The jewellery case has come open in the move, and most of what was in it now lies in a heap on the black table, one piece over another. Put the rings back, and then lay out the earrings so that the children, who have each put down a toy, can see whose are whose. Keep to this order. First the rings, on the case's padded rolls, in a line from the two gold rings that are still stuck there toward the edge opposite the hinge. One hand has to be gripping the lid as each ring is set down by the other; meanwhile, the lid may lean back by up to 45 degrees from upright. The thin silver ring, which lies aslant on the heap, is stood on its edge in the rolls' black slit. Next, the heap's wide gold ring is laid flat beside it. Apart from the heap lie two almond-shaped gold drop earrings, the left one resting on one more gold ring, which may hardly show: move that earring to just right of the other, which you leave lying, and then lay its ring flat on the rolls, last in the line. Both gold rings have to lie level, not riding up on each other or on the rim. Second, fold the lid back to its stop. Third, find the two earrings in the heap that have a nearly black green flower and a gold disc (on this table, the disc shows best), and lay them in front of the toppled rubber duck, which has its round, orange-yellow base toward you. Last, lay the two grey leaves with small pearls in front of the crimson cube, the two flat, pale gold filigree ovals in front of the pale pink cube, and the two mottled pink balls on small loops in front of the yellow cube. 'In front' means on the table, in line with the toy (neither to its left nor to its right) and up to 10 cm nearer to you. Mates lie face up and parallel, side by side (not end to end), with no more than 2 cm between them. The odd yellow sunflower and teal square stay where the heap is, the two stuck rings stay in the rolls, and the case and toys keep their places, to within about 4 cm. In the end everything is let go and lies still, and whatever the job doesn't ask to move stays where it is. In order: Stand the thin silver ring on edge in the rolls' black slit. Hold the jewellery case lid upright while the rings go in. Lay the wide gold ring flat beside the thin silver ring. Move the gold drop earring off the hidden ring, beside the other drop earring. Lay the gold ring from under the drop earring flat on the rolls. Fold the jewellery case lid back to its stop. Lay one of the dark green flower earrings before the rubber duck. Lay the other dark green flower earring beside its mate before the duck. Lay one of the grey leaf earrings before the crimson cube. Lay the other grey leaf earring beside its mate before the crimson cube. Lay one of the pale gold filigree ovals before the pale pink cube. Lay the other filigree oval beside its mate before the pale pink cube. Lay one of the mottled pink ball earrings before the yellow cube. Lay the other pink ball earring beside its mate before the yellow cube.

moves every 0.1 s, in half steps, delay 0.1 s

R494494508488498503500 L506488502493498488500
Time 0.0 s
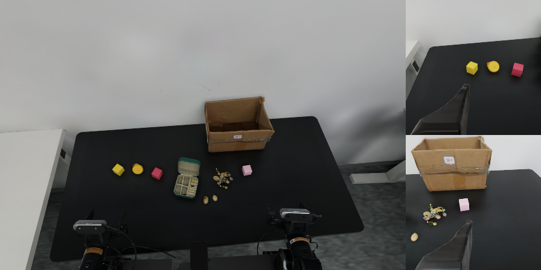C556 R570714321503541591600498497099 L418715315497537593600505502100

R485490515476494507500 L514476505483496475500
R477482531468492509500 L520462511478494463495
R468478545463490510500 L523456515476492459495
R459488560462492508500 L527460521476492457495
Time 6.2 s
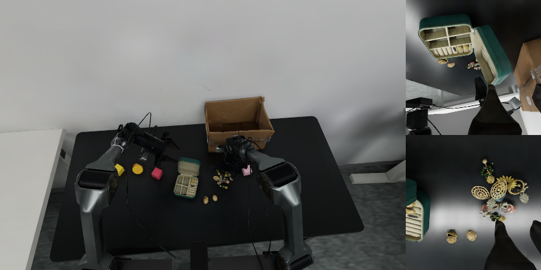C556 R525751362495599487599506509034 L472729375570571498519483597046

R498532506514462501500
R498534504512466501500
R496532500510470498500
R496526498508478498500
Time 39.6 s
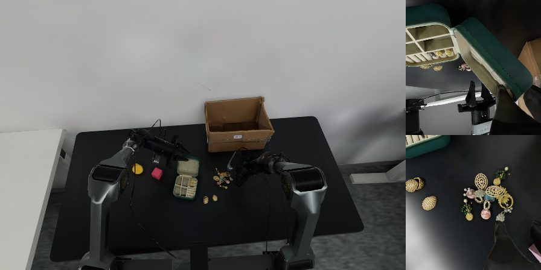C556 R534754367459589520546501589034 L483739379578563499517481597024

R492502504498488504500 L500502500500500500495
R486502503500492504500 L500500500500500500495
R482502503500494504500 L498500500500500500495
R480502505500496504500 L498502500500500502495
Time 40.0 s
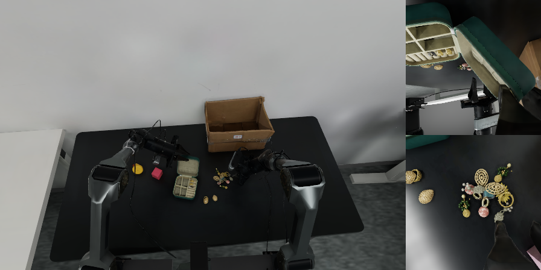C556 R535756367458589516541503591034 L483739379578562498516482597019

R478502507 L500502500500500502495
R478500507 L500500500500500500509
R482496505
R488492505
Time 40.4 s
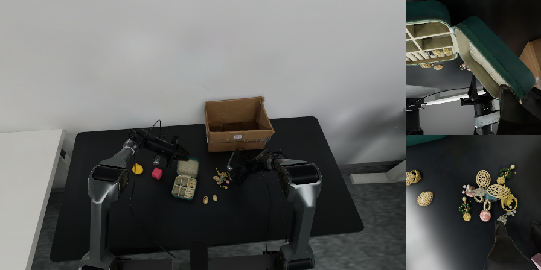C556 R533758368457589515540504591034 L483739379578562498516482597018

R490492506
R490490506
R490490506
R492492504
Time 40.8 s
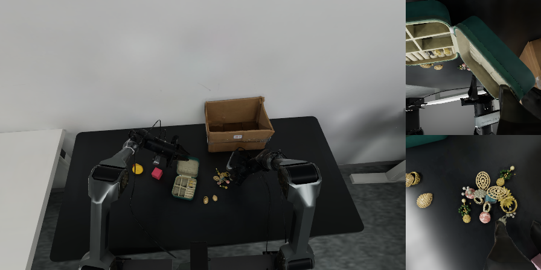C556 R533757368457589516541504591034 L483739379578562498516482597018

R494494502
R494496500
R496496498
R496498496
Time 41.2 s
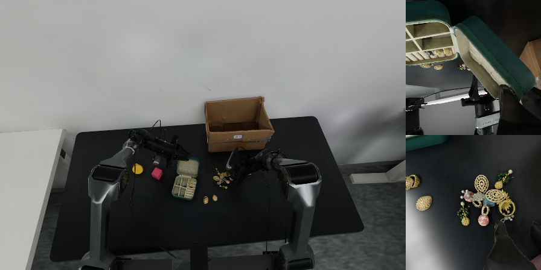C556 R532757369456589516540503591034 L483740379578562498516482597018

hold
hold
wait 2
R490506504502496500500
R482512507502494500500
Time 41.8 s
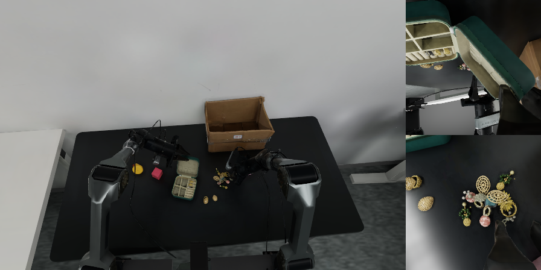C556 R531757368456588516540504592034 L483740379578562498516482597018

R479516511502492498500
R486518509
R490520506
R494520504
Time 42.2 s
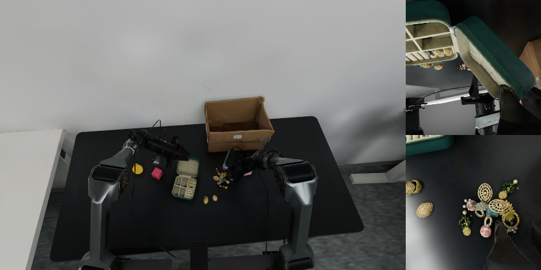C556 R528758370455588515537503593034 L483740379578562498516482597018

R496522506
R496522510
R498518508
R500516508
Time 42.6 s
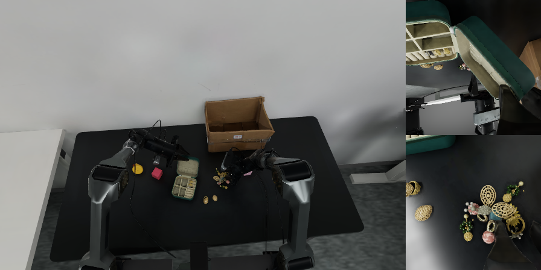C556 R526760370455588514535503593034 L483740379578562498516482597018

R502516508
R502514506
R504510506
R504508506502502498495
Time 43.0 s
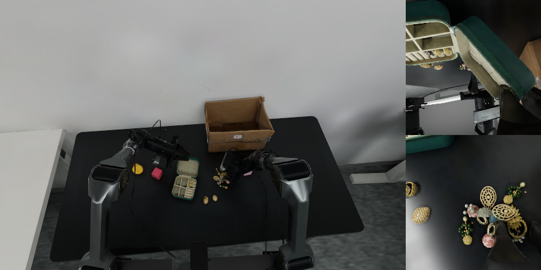C556 R526761370455588514536503593034 L483740379578562498516482597018

R504508504502502498495
R504508504502502498494
R504508502500500498494
R504506500500500498494
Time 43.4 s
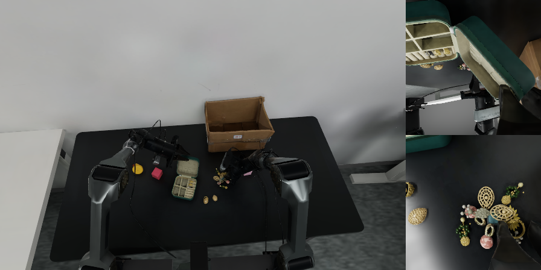C556 R526762370455588515536502593027 L483740379578562498516482597018

R502502500500500500494
R502500500500500500494
R502500500500500500494
R502500500500500500494
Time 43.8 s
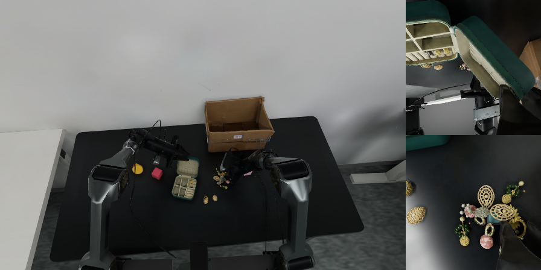C556 R526762370456588515536502593021 L483740379578562498516482597018

R500500500500500500495
R500500500500500500507
hold
hold
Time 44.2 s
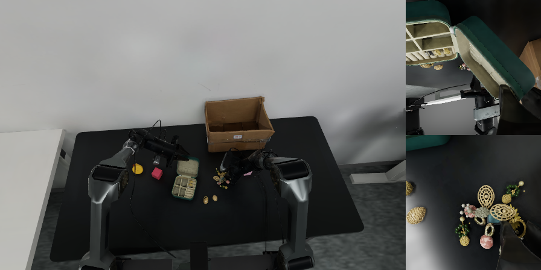C556 R526762370456588515536502593021 L483740379578562498516482597018

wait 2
R500488500
R500478500
R494456498500504500500
R488436495498508500500
R471440485496524498500
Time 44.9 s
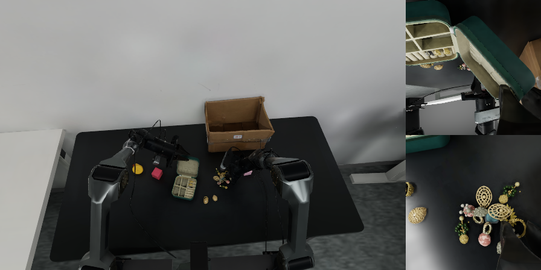C556 R526759371457589516537501593021 L483740379578562498516482597018

R455456472492536496500
R451474468490542496500
R455484470490544496500
R465490476492540494500
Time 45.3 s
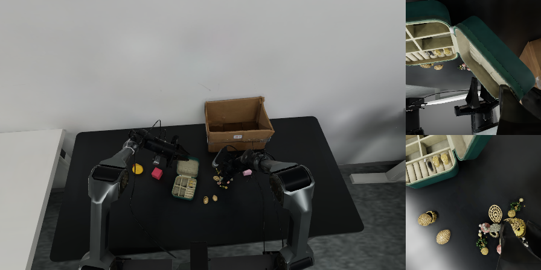C556 R518752367461590520552504585021 L483740379578562498516482597018

R469492481492536494500
R473494483494532492500
R475492485494530492500
R472490489498530492500
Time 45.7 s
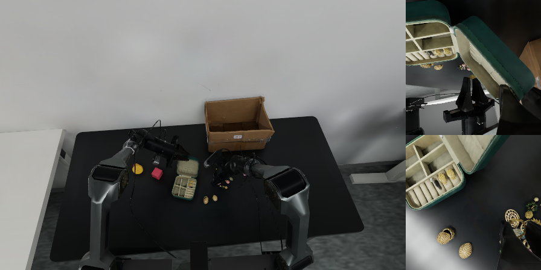C556 R513753363470593521568506573021 L483740379578562498516482597018

R470488493500530494500
R468486495502530496500
R468486497504530496500
R468488497506532498500
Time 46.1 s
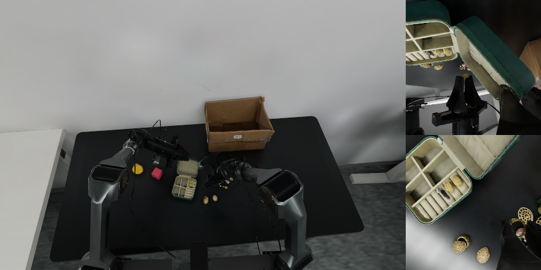C556 R508753360478595523579503562021 L483740379578562498516482597018

R468490493506532498500
R468492491506532498500
R466494490506532496500
R468496489508534496500
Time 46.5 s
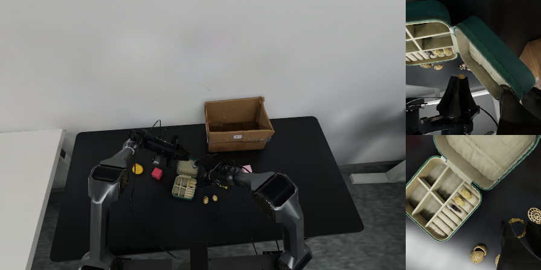C556 R503752358484594529588500548021 L483740379578562498516482597018

R471498487510534496500
R471498487512534499500
R468498489514536499500
R465498486518538501500
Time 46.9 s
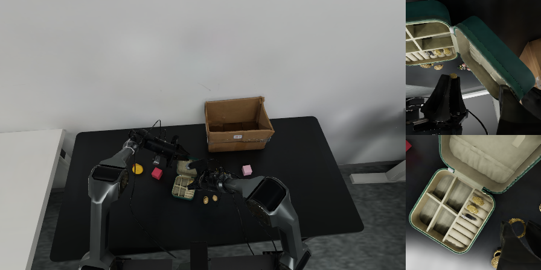C556 R497752356491593536595497531021 L483740379578562498516482597018

R461498484520542501500
R463500484518542501500
R467502486516540501500
R472502489512534501500
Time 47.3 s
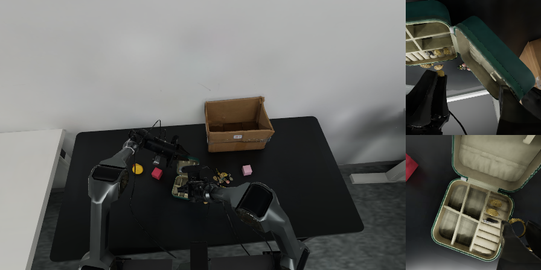C556 R490752352499589545599496510021 L483740379578562498516482597018

R484500493510524500500
R488498495506520500500
R490498498504518500500
R488500495504518498500
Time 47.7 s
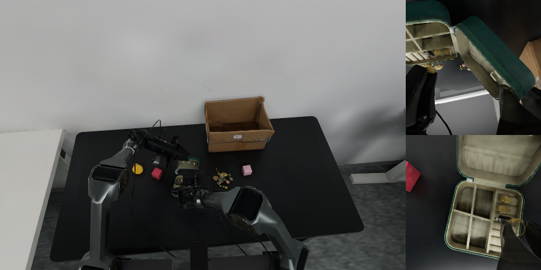C556 R486753351504587549600496498021 L483740379578562498516482597018

R490502494504518498500
R490502492502518500500
R490502492502518500500
R492500494502516500500
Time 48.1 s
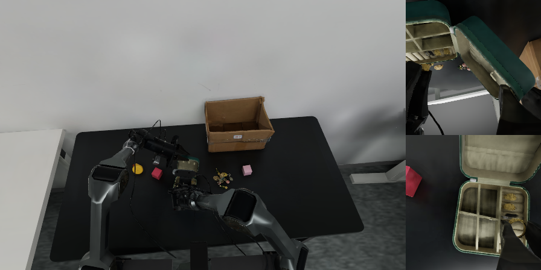C556 R483754350509587549599496489021 L483740379578562498516482597018

R498498496502510498500
R502498498502506498500
R504498500
R504498500
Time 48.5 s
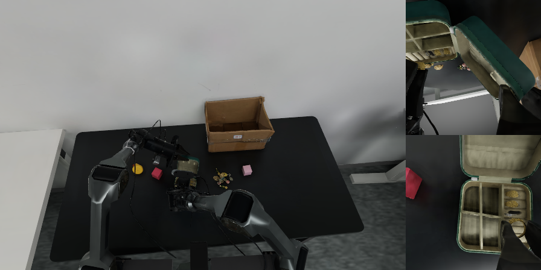C556 R482754349511586549599496485021 L483740379578562498516482597018

R502496500
R502496500
hold
hold
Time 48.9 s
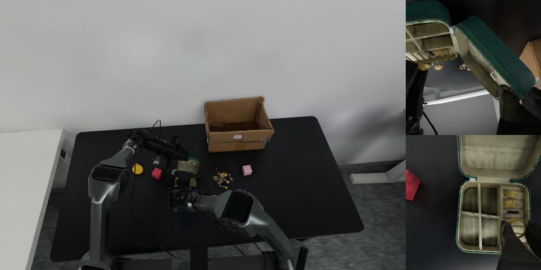C556 R483754349512586549599496484021 L483740379578562498516482597018

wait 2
R504504502
R508506504
R508512504
R508518504
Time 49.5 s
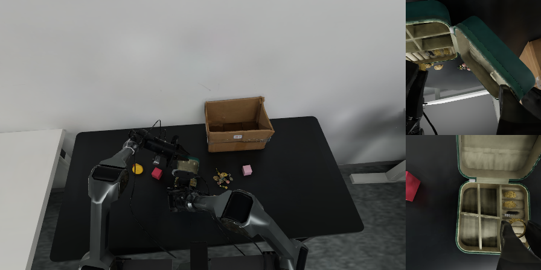C556 R483754349512586550598496483021 L483740379578562498516482597018

R506522502
R506526500
R506520498
R506514498
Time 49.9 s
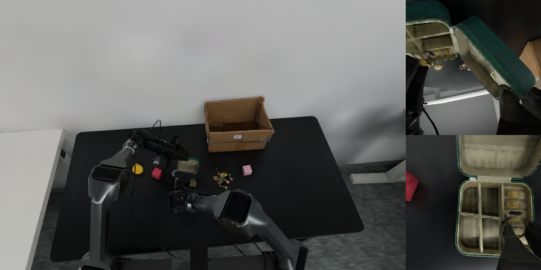C556 R483755349512586550599496483021 L483740379578562498516482597018

R506510500
R506508500
R506508500
R506508500
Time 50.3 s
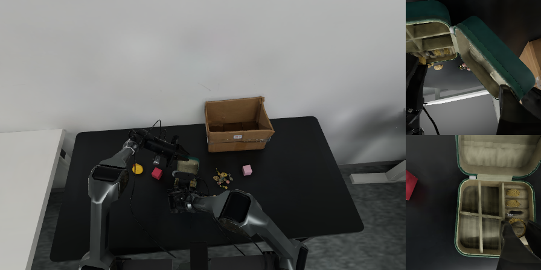C556 R483756349512586550599496484021 L483740379578562498516482597018

R504504502
R504502502
hold
hold
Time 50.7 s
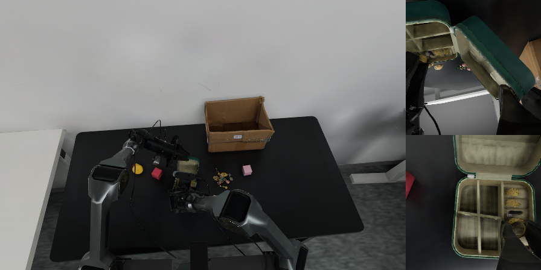C556 R484757349512586550599496484021 L483740379578562498516482597018

hold
hold
R500500502
R502500502
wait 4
R500500500500500500514
R500500500500500500506
hold
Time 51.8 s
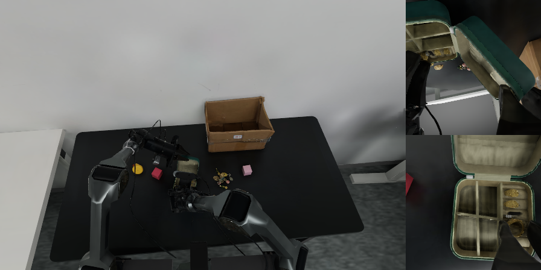C556 R484757350512586550599496484028 L483740379578562498516482597018

hold
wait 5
R502488500
R502478500
R506456496498502502500
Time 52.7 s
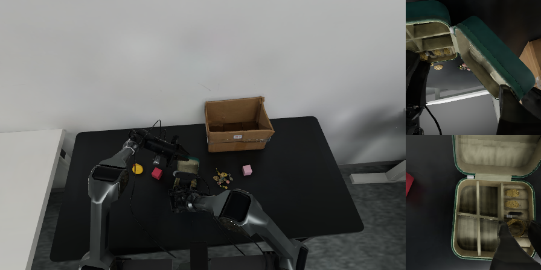C556 R484757350512586550599496484028 L483740379578562498516482597018

R508438492496504504500
R527448471485512511505
R546468452475518517505
R540486458477516513500
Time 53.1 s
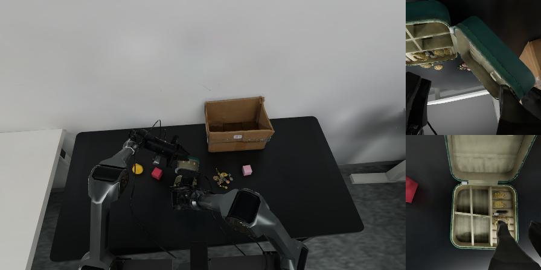C556 R486750348511587548598497482029 L483740379578562498516482597018

R536496456477518517500
R534498453477516519500
R530496457479516519500
R522506467481514517500
